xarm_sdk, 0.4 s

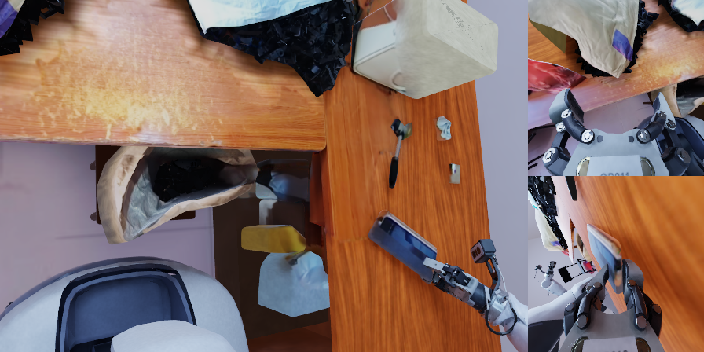R 162 -589 341, 56 50 -66, -44 -50 -75, 20. L 452 342 495, 77 -22 -60, -28 -96 0, 126. Camera 308 202 1003, 9 -48 -87, -5 -87 48
right.set_servo_cartesian([162.0, -589.5, 341.1, -131.4, -3.2, -45.2])
right.set_gripper_position(132)
left.set_servo_cartesian([452.3, 341.8, 494.8, -179.6, -52.8, -16.4])
left.set_gripper_position(850)

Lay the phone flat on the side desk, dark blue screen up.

right.set_servo_cartesian([160.7, -591.1, 328.6, -131.5, -3.2, -45.2])
right.set_gripper_position(130)
